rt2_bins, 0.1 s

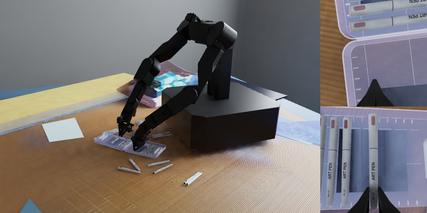R 524 -80 37, 45 29 -84, 69 -71 13, 11. L 483 96 15, 30 -31 -90, -79 -61 -6, 0. Camera 908 1682 881, -32 -88 -34, -94 35 0

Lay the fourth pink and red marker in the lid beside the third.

0 127 129 127 128 128 128 255 128 128 128 128 128 128 255
